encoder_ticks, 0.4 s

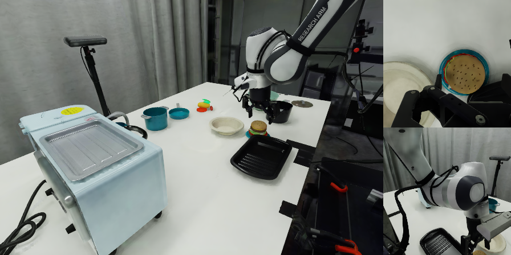R joints -43 11 17 -137 -33 147 -73, 438 -249 80, -8 -25 -96, -96 27 1, 88. Camera 289 507 431, 48 -74 -46, -85 -53 -3
1560,2178,2242,487,1674,3716,1216,88

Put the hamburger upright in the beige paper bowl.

1564,2235,2219,495,1616,3772,1236,88
